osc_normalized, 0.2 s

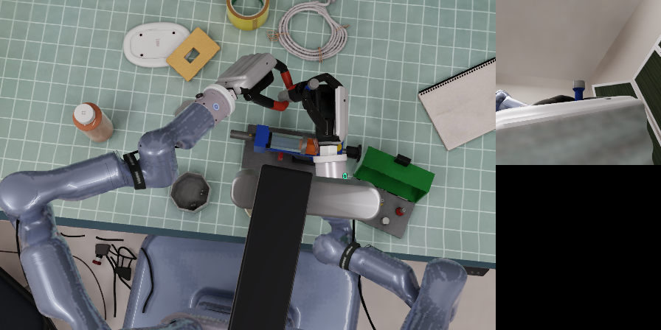R 489 -55 327, 26 55 79, 95 -29 -11, 9, tips -12 80 141, -27 104 138, -27 76 81, -46 82 80, -64 89 75. L 486 -24 272, -16 -91 -38, 98 -11 -15, 25, tips 13 72 142, 28 113 140, 26 80 79, 43 82 74, 61 89 69. Camera 141 7 1386, 18 2 -98, 13 -99 0

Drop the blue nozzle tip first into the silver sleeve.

[-0.001, 0.006, -0.009, 0.000, 0.000, 0.000, 1.00, 0.000, 0.000, 0.000, 0.000, 0.000, 0.000, 0.000, 0.000, 0.000, 0.000, 0.000, 0.000, 0.000, 0.000, 0.000, 0.000, 0.000, 0.000, 0.000, 0.000, 0.000, 1.00, 0.000, 0.000, 0.000, 0.000, 0.000, 0.000, 0.000, 0.000, 0.000, 0.000, 0.000, 0.000, 0.000, 0.000, 0.000]
